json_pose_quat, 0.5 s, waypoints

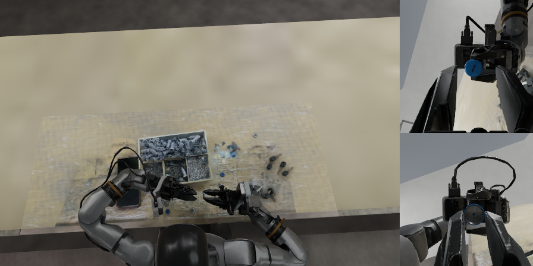R 163 -57 193, 17 85 50, 94 1 -34, 16. L 165 -17 200, -35 -94 7, -34 5 -94, 30. Camera 76 -38 951, 35 -1 -94, -7 -100 -1
{"right": {"position": [0.163, -0.057, 0.193], "rotation": [0.673, -0.440, -0.234, -0.547], "gripper": 0.016}, "left": {"position": [0.165, -0.017, 0.200], "rotation": [0.251, -0.003, -0.680, 0.689], "gripper": 0.030}}

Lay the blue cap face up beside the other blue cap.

{"right": {"gripper": 0.003}, "left": {"position": [0.167, -0.041, 0.198], "rotation": [0.259, 0.031, -0.677, 0.688], "gripper": 0.031}}
